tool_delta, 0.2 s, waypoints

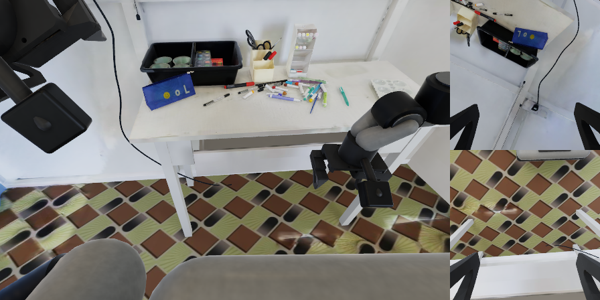R 244 405 286, -1 100 -2, -100 -1 2, 89. L -187 107 261, 1 61 79, -86 42 -31, 89. Base. Camera 512, -1 72 69, 100 1 0

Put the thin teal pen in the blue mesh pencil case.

B509498503
